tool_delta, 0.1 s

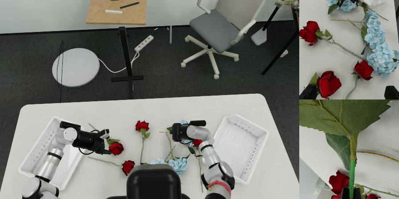R 142 1320 447, -52 80 28, 0 33 -94, 0. L -232 1170 324, 74 68 2, 25 -25 -94, 89. Camera 1417, 0 89 46, 100 0 0

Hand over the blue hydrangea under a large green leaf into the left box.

R496495487500500500500
